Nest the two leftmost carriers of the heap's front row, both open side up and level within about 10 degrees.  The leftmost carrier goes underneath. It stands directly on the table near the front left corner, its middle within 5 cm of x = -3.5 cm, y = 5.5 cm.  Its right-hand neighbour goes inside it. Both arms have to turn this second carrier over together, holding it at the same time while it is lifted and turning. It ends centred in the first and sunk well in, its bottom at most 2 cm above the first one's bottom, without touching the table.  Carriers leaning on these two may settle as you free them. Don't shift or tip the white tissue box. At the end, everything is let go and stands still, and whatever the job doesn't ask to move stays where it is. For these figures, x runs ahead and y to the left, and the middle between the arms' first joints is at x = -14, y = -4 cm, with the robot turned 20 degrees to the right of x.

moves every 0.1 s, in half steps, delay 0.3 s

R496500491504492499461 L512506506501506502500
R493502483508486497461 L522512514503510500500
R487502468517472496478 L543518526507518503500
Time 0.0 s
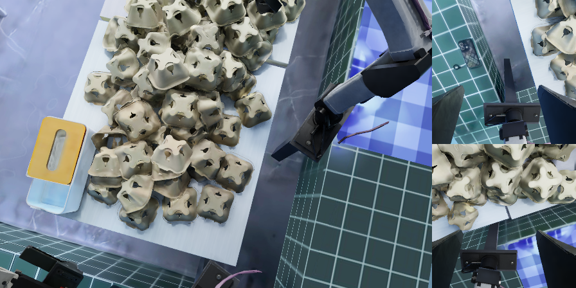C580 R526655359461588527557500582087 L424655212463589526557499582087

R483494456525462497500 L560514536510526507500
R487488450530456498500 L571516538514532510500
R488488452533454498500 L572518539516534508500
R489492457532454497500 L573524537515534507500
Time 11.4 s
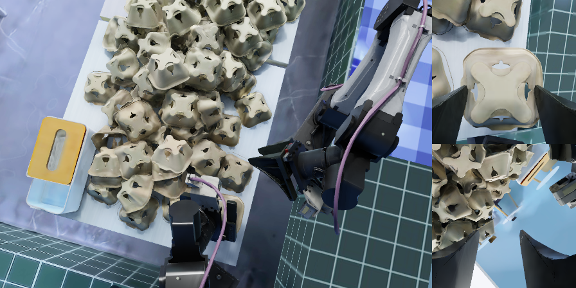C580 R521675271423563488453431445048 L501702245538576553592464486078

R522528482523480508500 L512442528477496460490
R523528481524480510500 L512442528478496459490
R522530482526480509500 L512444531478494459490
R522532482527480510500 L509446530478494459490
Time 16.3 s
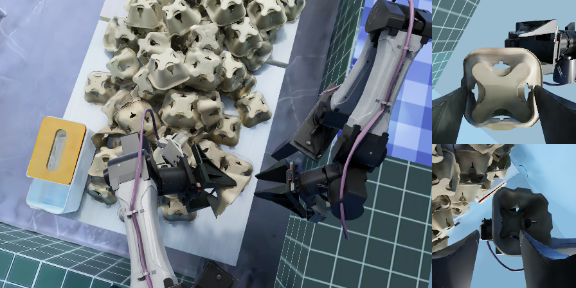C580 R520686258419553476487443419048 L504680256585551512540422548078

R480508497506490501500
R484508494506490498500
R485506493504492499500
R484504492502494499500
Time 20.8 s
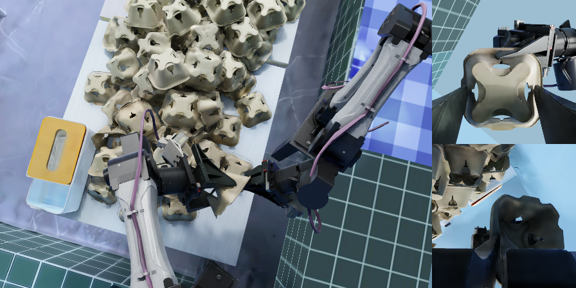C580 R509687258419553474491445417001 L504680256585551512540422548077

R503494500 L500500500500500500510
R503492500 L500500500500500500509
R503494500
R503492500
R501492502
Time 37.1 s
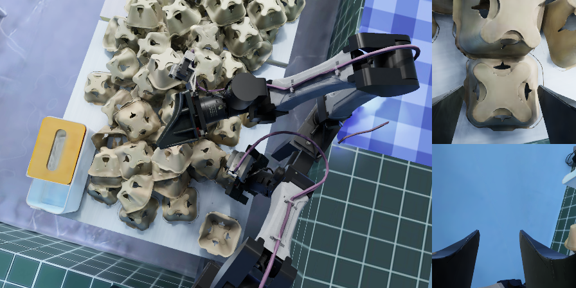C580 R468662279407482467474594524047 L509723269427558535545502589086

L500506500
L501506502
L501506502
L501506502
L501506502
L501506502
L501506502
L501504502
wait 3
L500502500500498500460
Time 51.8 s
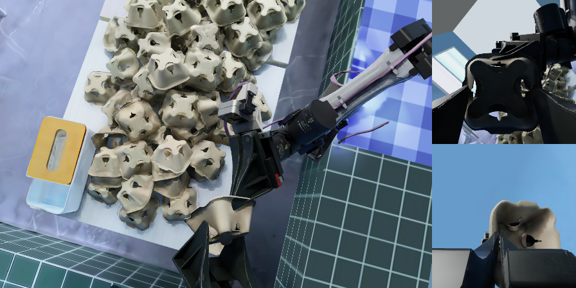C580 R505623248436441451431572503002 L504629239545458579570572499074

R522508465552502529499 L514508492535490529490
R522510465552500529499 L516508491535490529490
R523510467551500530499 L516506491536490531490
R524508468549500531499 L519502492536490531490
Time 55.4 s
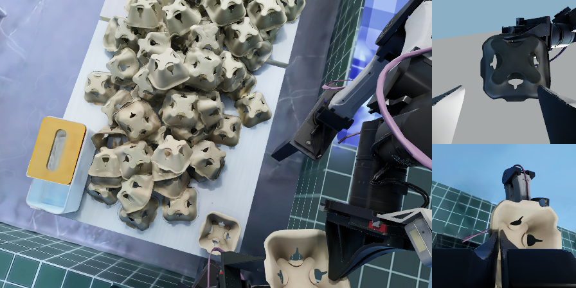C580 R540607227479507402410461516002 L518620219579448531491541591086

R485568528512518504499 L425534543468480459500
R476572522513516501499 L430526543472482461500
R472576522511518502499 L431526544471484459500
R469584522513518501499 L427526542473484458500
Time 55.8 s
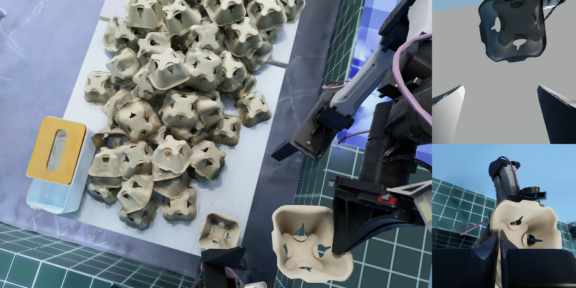C580 R540616233473512404411459520002 L510623223567443546486552584086

R472558520510516503499 L439526536477486465500
R468556518510516503499 L441524537476488466500
R464564518510516503499 L442520536477488465500
R461584521513518501499 L435514536477486465500
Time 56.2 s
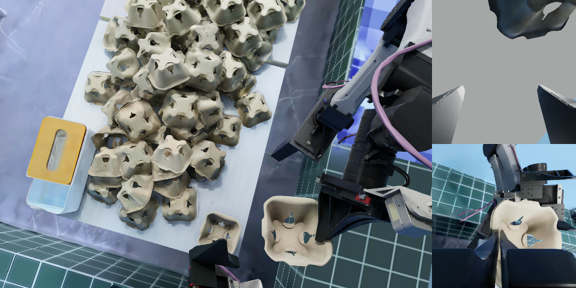C580 R538628235469520407411460521002 L503623226557439555487560579086

R467564516510516500499 L446508528484488470500
R469564515510514500499 L446500524486488470500
R465566513508514501499 L446492524488488469500
R460586513513516501499 L440488526487484468500
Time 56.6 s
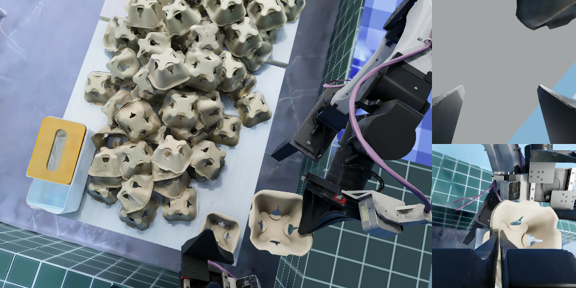C580 R534639236465526410411460523002 L497625230548440564489568572086

R469568512510514500499 L447492523489488471500
R469568512511514502499 L444494525489486471500
R465572510511512502499 L439496531486484470500
R461590511516514498499 L432498536484484467500
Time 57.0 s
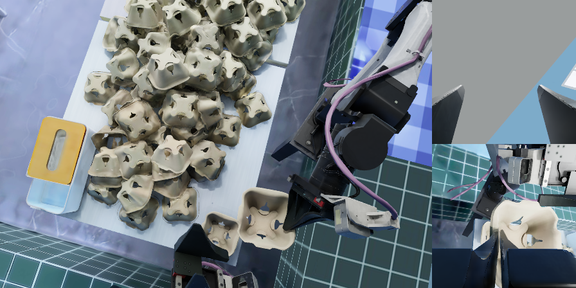C580 R530649237461530413412460525002 L493624232540439568491572569086

R467574509513512498499 L442500529488486472500
R470576506512510499499 L440502530486486470500
R467578506511510502499 L434504535485484469500
R466596507514512500499 L425502536484480467500
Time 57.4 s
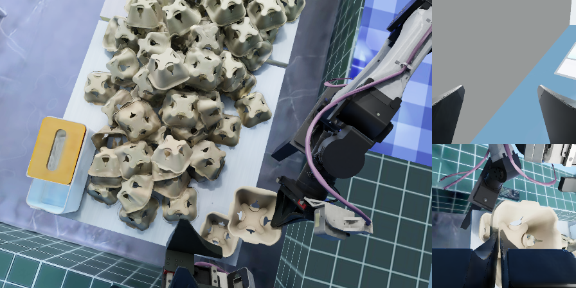C580 R525660237458535416412460527002 L487622236531440574494576564086

R473580507514510500499 L438506530486484470500
R474578509514510500499 L435504529488482469500
R470578506511510502499 L427504532487480468500
R467596506514512500499 L416506537484476464500
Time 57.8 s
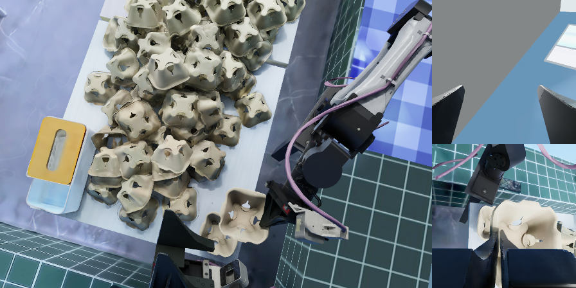C580 R522671236457540419412460527002 L481621240522443579496580559086

R475582510513510498499 L431508527488480469500
R479578508512510499499 L426506528487480468500
R476572505508508501499 L420504530487478468500
R479580505510508500499 L417506535486476466500
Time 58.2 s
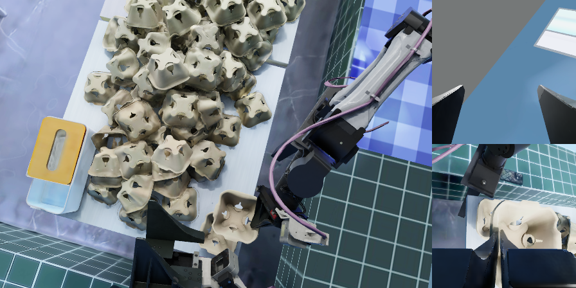C580 R518682235456544422412460527002 L473621244511447584500584554086

R485568510512508499499 L434510525489480471500
R489552508508508501499 L440510518491482474500
R489540505505506504499 L443506513493482476500
R492542506507506503499 L443510516493484476500
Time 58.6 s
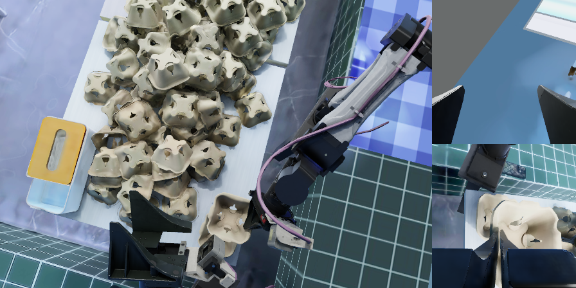C580 R516691233455546423412461527002 L465620249499453588505588547086

R496542508508506501499 L449512514494484477500
R496534508506504501499 L455512512495486479500
R496532508504504502499 L458512510493486480500
R497532507504504502499 L458512510494488482500
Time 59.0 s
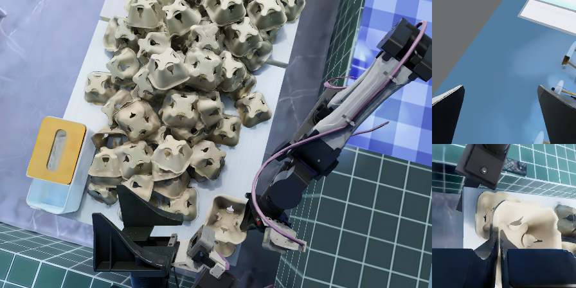C580 R514695232454546424413460529002 L460620251492455589508589545086

R499534508506504501499 L460510509494488482500
R499532508506504501499 L460512509494488482500
R500526510506504501499 L467512506496490483500
R501522512506504501499 L472512503498490487500
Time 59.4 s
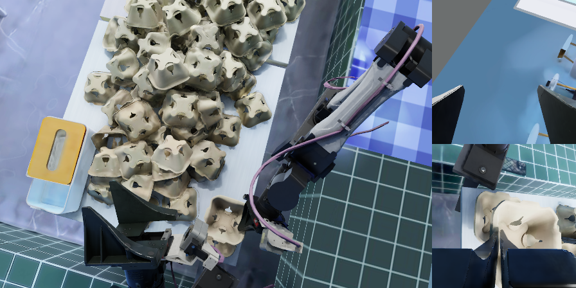C580 R513697231454546424413460529002 L456620253487459590510590543086

R501520512504504502499 L476512500498492487500
R501518512504504502499 L476512500498492487500
R501520512506504501499 L478512501498492487500
R501520512506504501499 L478512501498492487500
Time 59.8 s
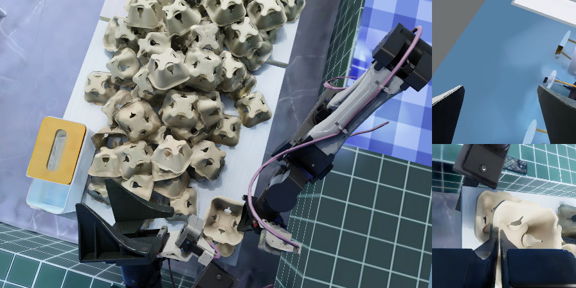C580 R513698231454546424413460529002 L455620254485459590511590542086

R501518512506504501499 L478512501499492488500
R501518512504504502499 L480512502499494488500
R501516512504504502499 L480512502499494488500
R501518512504504502499 L480512502499494488500
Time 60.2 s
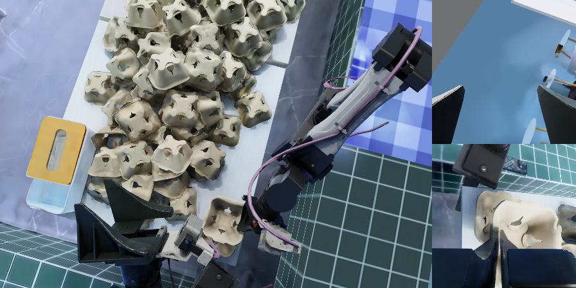C580 R513698231454546424413460529002 L455620253485459590511590542086

R502518513506504501499 L481512501499494488500
R502518513506504501499 L481510501499494488500
R502518513506504501499 L481510501499494488500
R502518513506504501499 L481510501499494488500
R502518513506504501499 L481510501499494488500
R501514509 L481510501497492490500
R501506504 L483508500499494491500
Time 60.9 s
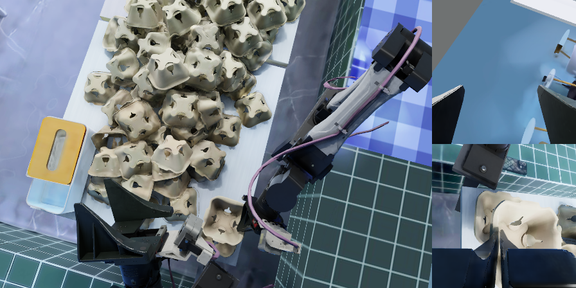C580 R513699232453546425413459529002 L455620254484460590512590542086

L487506499501496494500
L492504499
L493506500
L493506500
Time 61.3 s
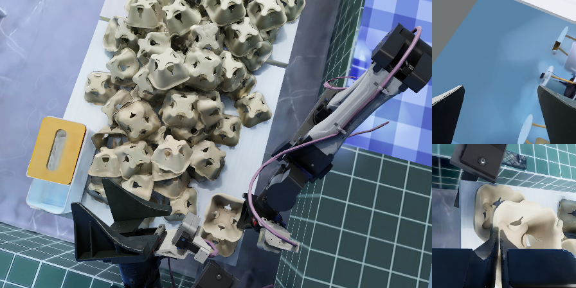C580 R513700233452547426414459530002 L453621254482461590513590542086

L493506500
L493506500
L493506500
L493506500
L494506499
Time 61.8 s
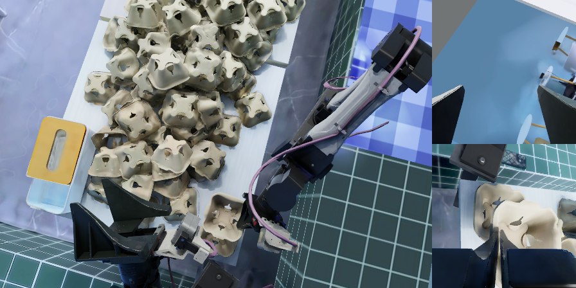C580 R513700233452548426414459529002 L453620254482460590514590542086

L494506499
L496506501
L497506500
L497506500
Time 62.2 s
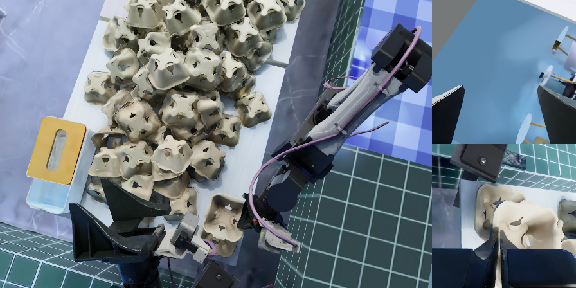C580 R513700232452547426414458529002 L453620254481460590514589543086

R496502488 L497506500
R493504476502500499499 L497506500
R484512457507500495499 L498506501
R475506441507502495499 L498506501
R477490450 L498506501
R481500462 L498506501
R481512470500504500499 L498506501
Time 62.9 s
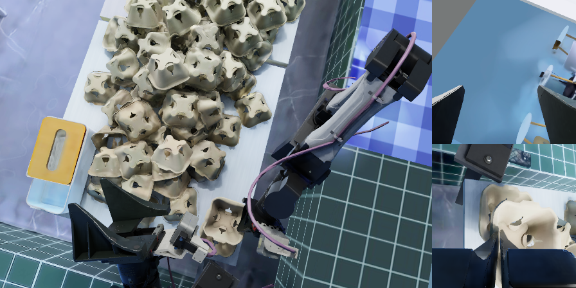C580 R512704228454552428413459526002 L452620254481460590514589543086

R481518467 L498506501
R484504474 L498506501
R486496480494504499499 L498506501
R486496480493504500499 L498506501
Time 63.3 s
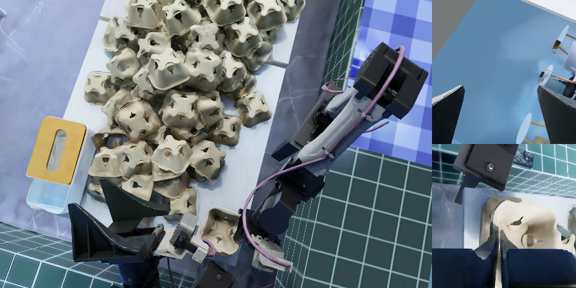C580 R511709224454554430413458525002 L452620254481460590514589543086

R487502482494504499499 L498506501
R491508487 L498506501
R494508487 L498506501
R495510489 L498506501
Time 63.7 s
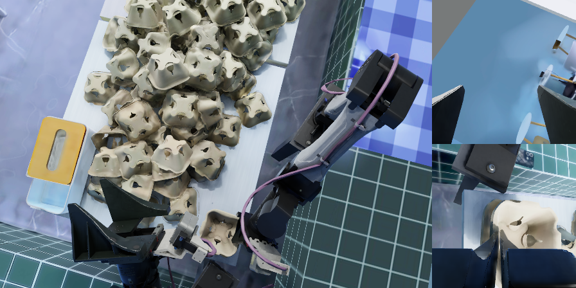C580 R510710222453553429413458526002 L452620254481460590514589543086

R496516491 L501506502
R497516495 L501504502
R499514498 L501504502
R500510500 L501506502
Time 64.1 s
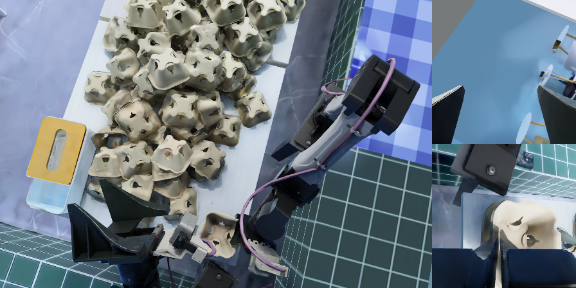C580 R509711221453552429414457526002 L452620253480460590514589543086

R500508500 L501506502
R500508500 L501506502
R500508500 L501504502
R500506500 L501506502
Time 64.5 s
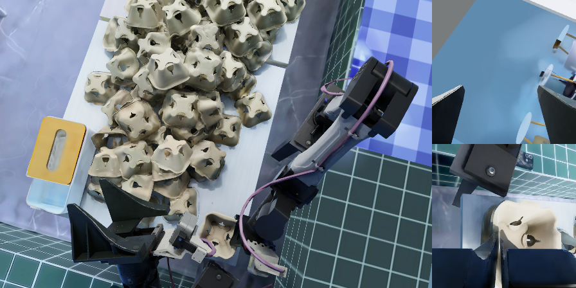C580 R509712221453552429413457527002 L452620253480460589514589543086

R500506500 L501504502
R500506500 L501504502
R500506500 L501504502
R500506500 L501506502
R500504500 L501504502
L501504502
L501504502
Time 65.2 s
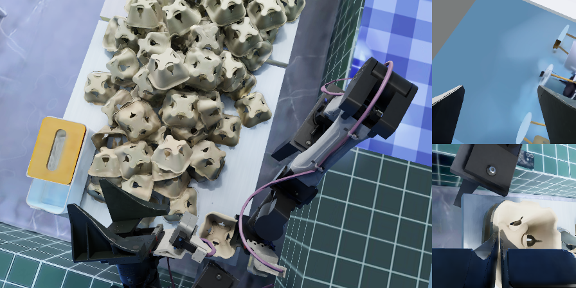C580 R509713221453552429413458527002 L452620253480460589514589543086

L501504502
L501504502
L501504502
L501504502
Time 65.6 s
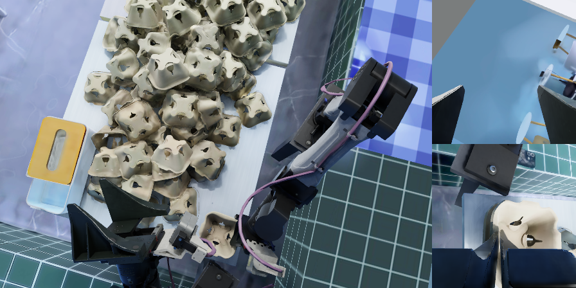C580 R509713221453553429413459528002 L452621253480460590514589543086

L501504502
L501504502
L501504502
L501504502
L501504502
L501504502
L500504500
L498504501
hold
hold
R499498498498500501517
R499498498498500501517
R499500498500500500512
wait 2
R499496498
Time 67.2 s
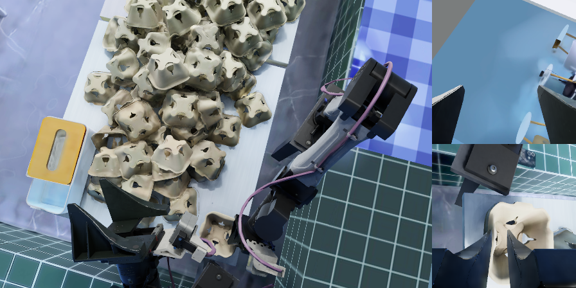C580 R509713221453553429413459528018 L452621254480460590514589543086

R500476497
R503456498
R506412491495500503500
R507366485487498509500
R513348498484498512540
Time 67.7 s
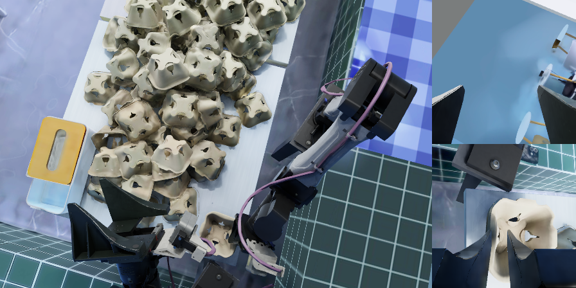C580 R511715223455559433411461525018 L452621254480460590514589543086

R524354517484500512540
R535374536489500508524
R539384544489500508500
R523410525489500508500
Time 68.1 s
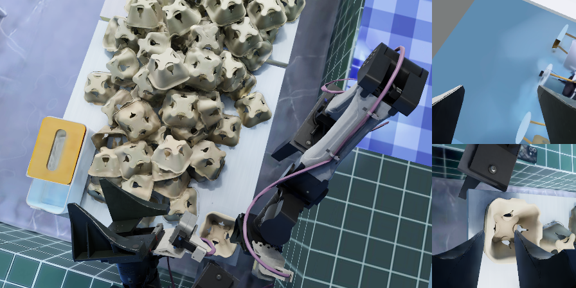C580 R514700224455557432412460525057 L452621254480460590514589543086

R509438506487500506500
R499466496491500504500
R500478497495500503500
R500478497495500503500
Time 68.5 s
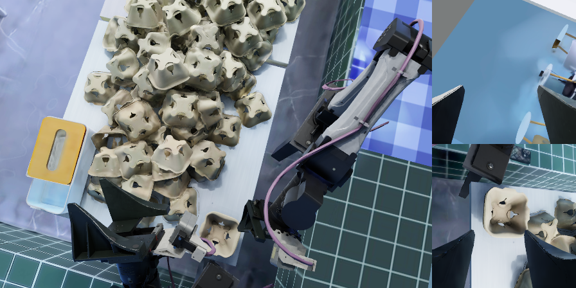C580 R518688230454555430412459526059 L452621254480460590514589543086

R500478497495500503500
R500478497493500505500
R500478497493500505500
R500478497495500503500
R502478496494500502500
R502478496494500502500
R502478496492498503500
R502478496493498505500
R500478497495498503500
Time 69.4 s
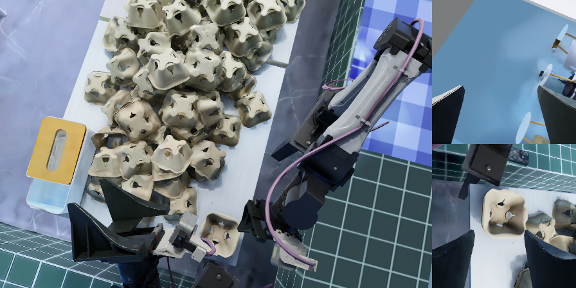C580 R518688230453555431413460527059 L452621254480460590514589543086

R500478497495498503500
R500476497493498505500
R500478497493498505500
R500478497495500503500
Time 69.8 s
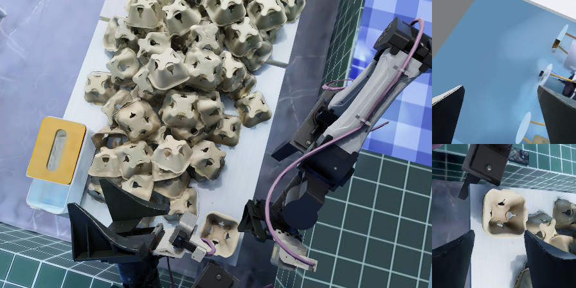C580 R518688230453555431413460527059 L452621254480460590514589543086

R500478497495500503500
R500478497493498505500
R500478497493498505500
R502478496495498503500
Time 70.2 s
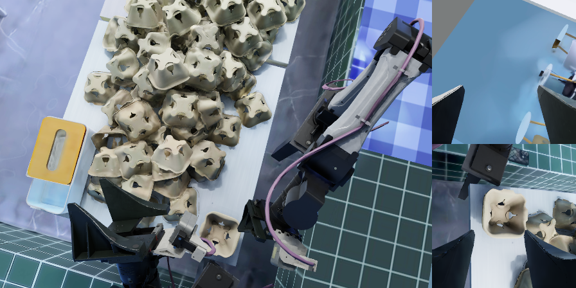C580 R518688230453555431413460527059 L452621254480460590514589543086

R500478497495498503500
R500478497493498505500
R500478497493498505500
R500478497495498503500
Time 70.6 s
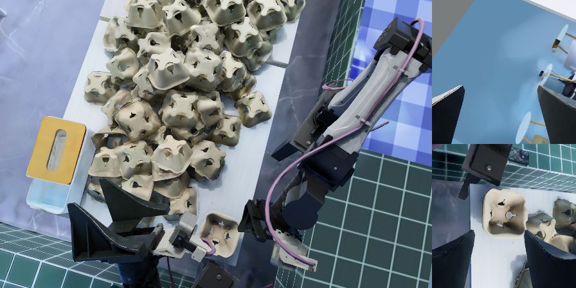C580 R518688230453555431413460527059 L452621254480460590514589543086

R500478497495498503500
R500476497493498505500
R500478497493500505500
R500478497495500503500
R500478497495498503500
R500478497493498505500
R500476497493498505500
R500478497495498503500
R500478497493498505500
done
